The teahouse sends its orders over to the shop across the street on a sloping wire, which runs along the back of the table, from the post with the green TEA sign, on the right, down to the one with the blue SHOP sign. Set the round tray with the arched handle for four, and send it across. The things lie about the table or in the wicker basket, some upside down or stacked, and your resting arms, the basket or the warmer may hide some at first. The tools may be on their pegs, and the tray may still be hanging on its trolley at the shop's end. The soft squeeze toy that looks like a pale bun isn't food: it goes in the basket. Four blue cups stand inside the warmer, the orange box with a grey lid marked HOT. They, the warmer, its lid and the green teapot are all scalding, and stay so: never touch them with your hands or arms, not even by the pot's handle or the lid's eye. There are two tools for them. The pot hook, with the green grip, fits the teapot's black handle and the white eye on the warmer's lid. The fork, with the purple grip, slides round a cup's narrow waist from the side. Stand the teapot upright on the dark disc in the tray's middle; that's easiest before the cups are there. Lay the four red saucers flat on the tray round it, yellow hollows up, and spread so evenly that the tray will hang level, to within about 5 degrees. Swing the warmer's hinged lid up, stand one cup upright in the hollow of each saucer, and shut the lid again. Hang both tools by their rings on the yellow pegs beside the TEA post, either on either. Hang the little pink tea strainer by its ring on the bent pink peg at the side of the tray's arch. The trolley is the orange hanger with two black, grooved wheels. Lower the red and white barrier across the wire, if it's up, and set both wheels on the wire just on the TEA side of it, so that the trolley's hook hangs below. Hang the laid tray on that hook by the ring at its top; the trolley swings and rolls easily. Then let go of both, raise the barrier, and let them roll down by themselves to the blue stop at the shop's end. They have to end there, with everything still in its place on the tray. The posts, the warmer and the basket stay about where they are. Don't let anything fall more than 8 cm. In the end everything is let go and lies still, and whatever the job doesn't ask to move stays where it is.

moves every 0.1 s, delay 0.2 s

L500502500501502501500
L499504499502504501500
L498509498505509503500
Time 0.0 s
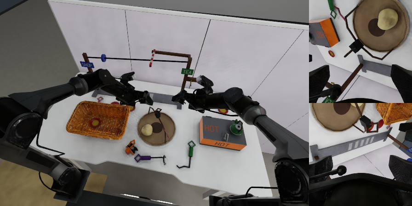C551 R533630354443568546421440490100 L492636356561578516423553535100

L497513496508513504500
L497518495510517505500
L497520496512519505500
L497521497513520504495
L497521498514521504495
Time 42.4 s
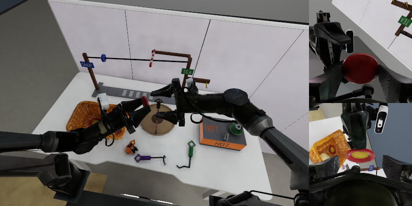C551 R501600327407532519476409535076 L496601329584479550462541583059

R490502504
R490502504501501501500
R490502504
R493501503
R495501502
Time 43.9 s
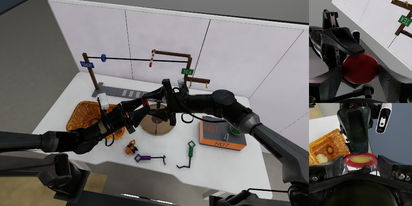C551 R496602329407531520477409534059 L496601329584479550461541583059

R499499500500500501460
hold
hold
L501500500500500501518
L501500500500500501518
L501500500500500501515
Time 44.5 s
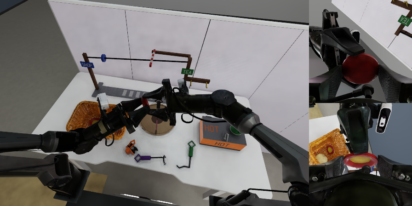C551 R495601329407531520478409534059 L496601329584479550461541583068

hold
R502502500 L500498500
R502502500 L500497500
R502502500 L500497500
R501502499 L500498500
hold
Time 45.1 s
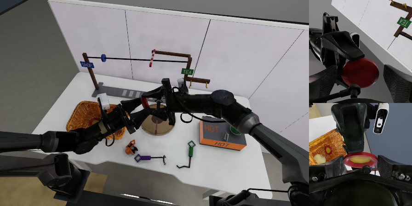C551 R495601329407530521479408534059 L497601329585480550461541583076

L495500498
L491501495
L482507493498500501500
L474515492496499503500
R504499499501500499490 L468525497493497506500
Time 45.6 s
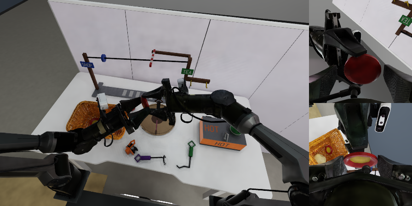C551 R495601329407530521478409534059 L494600328585479549462541583076

R509498498 L465531502491494507500
R509498498 L474526504492495506500
R516495497505499499490 L476528508490493507500
R522494496508498498490 L475531513488491508500
R521494495508498498490 L478530512488492507500
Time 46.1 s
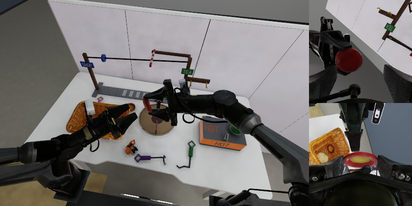C551 R499602329407532521476408532059 L482609328582491557453546575076

R526495494511497496490 L476533513486490507500
R532496494514496494490 L474533514486489508500
R527496495513497495490 L479528511489491507500
R526500497514496494490 L477530512487489508500
R528504500516496493490 L475532513485488508500
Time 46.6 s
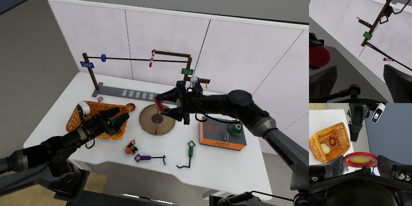C551 R509601328409534522470407520059 L473618333574507566440551562076

R526513505519494491490 L472535515483486510500
R521519510520492490490 L471534516482485510500
R512527517519489490490 L472530515482485509500
R506533523517488490490 L474527514483486508500
R503525519513491493490 L482520510487490505500
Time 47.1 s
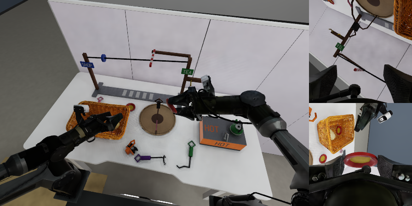C551 R518607331411539522459409494059 L463631338559532574424553538076

R502523520514490493490 L483520509487490505500
R502525523515488492490 L481522511485489506500
R502520519513491494490 L484518509488490505500
R502522519513490494490 L483520508486490506500
R501525522515488493490 L481522510484488507500
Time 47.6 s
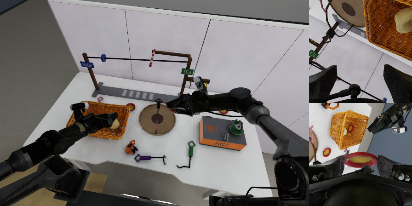C551 R519620339412546515452417472059 L456639342545550574415550518076

R501519518512490494490 L485518508488491506500
R501522519513489494490 L483519508487490506500
R501526522515487493490 L480522509485488507500
R501532526517484492490 L476525511482486509500
R501534526518483492490 L475527511481486509500
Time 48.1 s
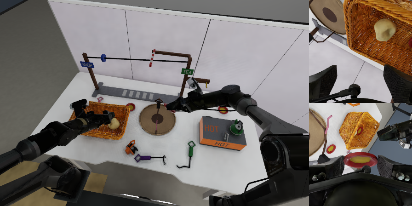C551 R520632347415552509451429449059 L449647346528569567410543494076

R501534526518483492490 L474527511481486509500
R500534526519483492490 L474527510480486509500
R499522517513488494490 L481519506486490506500
R499522518514489494490 L481520506487490506500
R499526522515488494490 L478522508485489507500
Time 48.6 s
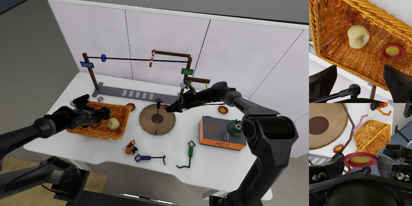C551 R521645356419559503458446427059 L441656350510585551408528471076

R499520518513491495490 L482517506488491506500
R500524519514490494490 L480519506487490506500
R500527522516488494490 L477523506485488507500
R499521519513490495490 L481518505488490506500
R499524520513490495490 L482517504489491506500
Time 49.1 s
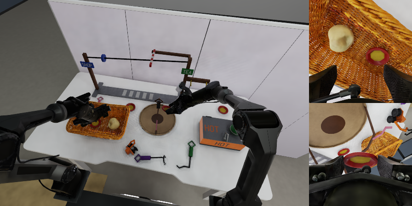C551 R521656363424565501469464412059 L434664354496594534411513455076

R499527523515488494490 L481517504489491506500
R499521519513490495490 L484514503491492504500
R500522518513491495490 L487511500494494503500
R499521518513491495490 L490508499495496502500
R499521519513491495490 L491507499496496502500
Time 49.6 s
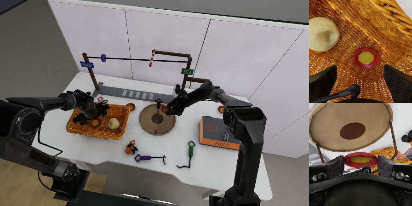C551 R522667370428569500480480404059 L429669356489597523415503447076

R499513514509494497490 L492505499497497502500
R499510512508495497490 L494504498497497502500
R499509512508495498490 L494503497498498501500
R498510512508495498490 L495502497
R498509510507496498490 L495502497
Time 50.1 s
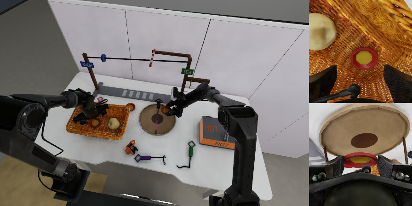C551 R522673374431572501489490401059 L429670357488597522416501446076

R498507509506497498490 L495502497
R498504508505498498490 L496502497
R498504509505498498490 L498502497
R499505509505497498490 L499502497
R498505509505497499490 L499502498
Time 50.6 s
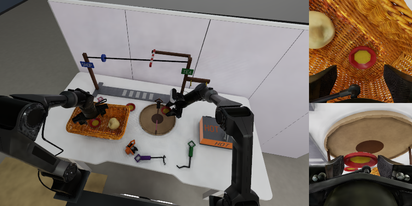C551 R522677376432574502493496400059 L428670357487597521417501445076

R498503507504498499490 L499502498
R498500505503499499490 L499501498
R498498504
R498498504
R497498504
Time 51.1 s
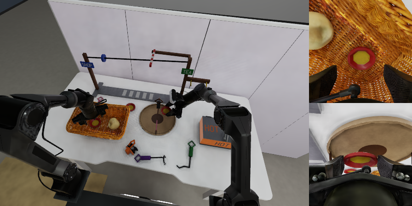C551 R523678377433574501496499400059 L427671356487597520417500445076

R497498504
R498498504
R499498503
R500499502
hold
